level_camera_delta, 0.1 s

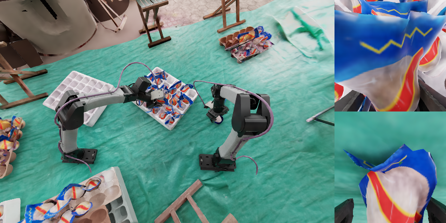R 305 763 269, 20 94 -28, 81 0 58, 73. L -62 712 365, 70 71 7, 10 0 -100, 46. Camera 788, -2 92 38, 100 2 0

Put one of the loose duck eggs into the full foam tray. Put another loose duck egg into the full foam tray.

R500500500500500500501 L500500500500500500499
